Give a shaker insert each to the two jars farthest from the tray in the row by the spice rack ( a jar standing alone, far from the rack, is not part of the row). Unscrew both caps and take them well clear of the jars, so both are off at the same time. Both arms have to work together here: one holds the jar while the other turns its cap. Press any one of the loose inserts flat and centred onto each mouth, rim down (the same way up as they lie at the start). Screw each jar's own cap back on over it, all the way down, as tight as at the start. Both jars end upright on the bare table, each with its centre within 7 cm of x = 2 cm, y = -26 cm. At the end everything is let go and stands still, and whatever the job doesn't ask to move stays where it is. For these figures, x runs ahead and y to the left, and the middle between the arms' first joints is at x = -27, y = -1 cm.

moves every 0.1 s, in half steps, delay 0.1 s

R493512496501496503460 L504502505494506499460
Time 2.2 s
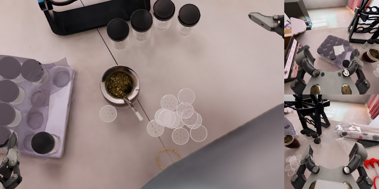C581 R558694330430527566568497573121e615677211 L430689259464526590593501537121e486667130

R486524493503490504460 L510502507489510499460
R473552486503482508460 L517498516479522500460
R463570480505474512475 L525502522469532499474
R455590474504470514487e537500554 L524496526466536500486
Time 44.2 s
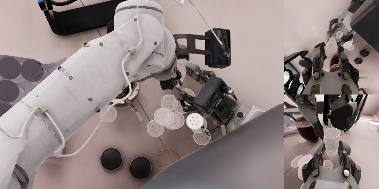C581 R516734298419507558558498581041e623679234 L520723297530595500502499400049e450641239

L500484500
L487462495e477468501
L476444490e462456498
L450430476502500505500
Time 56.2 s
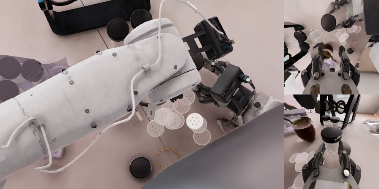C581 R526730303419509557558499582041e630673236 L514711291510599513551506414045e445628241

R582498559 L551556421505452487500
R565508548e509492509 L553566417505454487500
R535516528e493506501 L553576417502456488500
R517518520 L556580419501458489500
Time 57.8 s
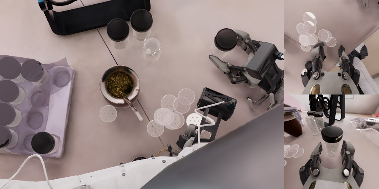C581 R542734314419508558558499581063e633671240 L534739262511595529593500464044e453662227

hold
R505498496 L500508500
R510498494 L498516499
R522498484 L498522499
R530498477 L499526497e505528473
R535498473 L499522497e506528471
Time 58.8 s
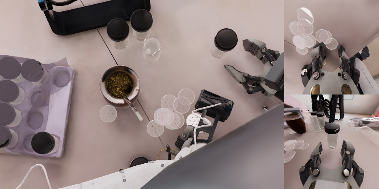C581 R550732308419507558558499581063e638666238 L534745262511595529593500464044e454667222

R504502497 Le503512486
L500504496
L499502497
hold
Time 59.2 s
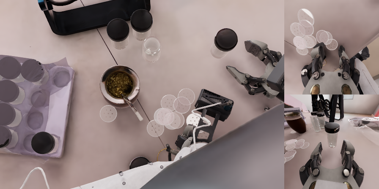C581 R551732308419507558558499581063e638665238 L534745263511595529593500464044e454668220

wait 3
L500500500
L500500504
L503500511
L506500514e513514489
L505500512e513518484
L506502505
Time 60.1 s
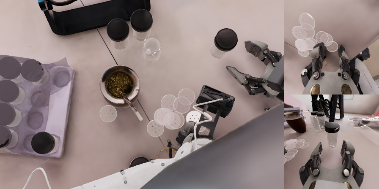C581 R551733308419508558558499581063e638665238 L535745265511595529593500464044e456669220

L503502504498498499482
L502502501500498500482
L501502498500500500488
L502502496500500500492
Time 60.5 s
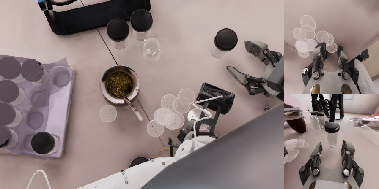C581 R551733308419508558558499581063e638665238 L535745266511595529594500465035e456671218

L502502496500500500492
L502502496498500499492
L502500492
L503500490
L504498484e504514480
L508496480e507518474
R505494494 L508486480498502499490
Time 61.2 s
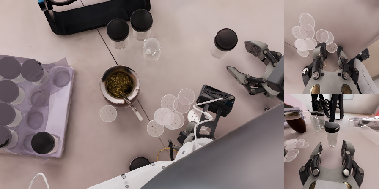C581 R551733308419508558558499581063e639665237 L535745263511595528594500465035e456671217

R513488489 L506472485
R501480476 L487446500503516499490
R490476468 L474426507503528499490e450472510
R453482457 L458404521503540499490e433452516
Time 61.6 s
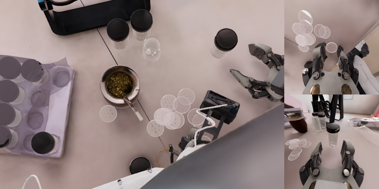C581 R551729304419508558558499581063e640664235 L533737261513596526589500455035e451668218

R425490454 L456390524504550497490
R402492455 L456392531505556498490
R397492464 L465402529504556500490
R407492487 L472418528504556500490e455420535
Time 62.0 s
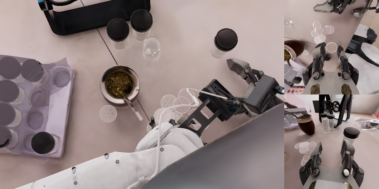C581 R535729295419509558558498581063e636667232 L525717264524596518564498423035e439657222

R418494505e454544489 L474432527503560499490e462416534
R431494527e454540498 L468436531504554500490
R440498536 L463436532504546500490
R447498540 L470448527504530500490
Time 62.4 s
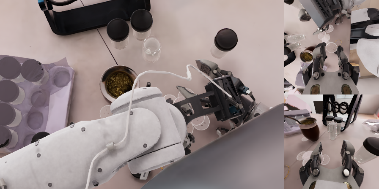C581 R521729299419508558558499581063e628675231 L520704268530595507528498404035e432643226

R449498537 L476460524504516502490e483438516
R461498527 L489478512502506501490e489444517
R473496517 L490492511
R486500506
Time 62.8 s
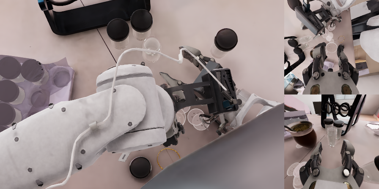C581 R514729304419508558558499581063e622679233 L517700271530595507522500402035e430635228

R494498503
hold
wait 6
R490500506
R483502511
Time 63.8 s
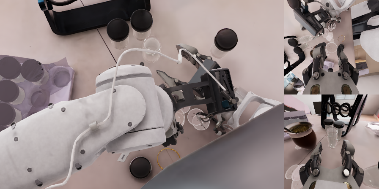C581 R513729305419508558558499581063e621680234 L517700271530595507522500402035e430634228

R468506522
R459512530
R462514530
R470518523
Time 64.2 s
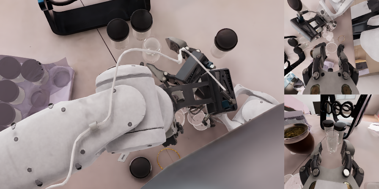C581 R506731310419507558558499581063e615684237 L517700271530595507522500402035e430634228

R483516511
R493512505
R497506501500500500462
R498502499500500500462
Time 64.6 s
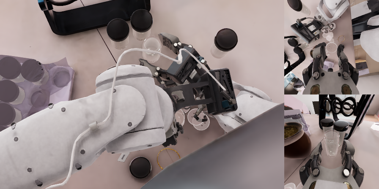C581 R504733312419508558558499581052e612685239 L517700271530595507522500402035e430634228

R498500499500500500474
R500500500500500500485
R500500500500500500485
R500500500500500500485
R500496500 L487498507
R500490500 L476496515
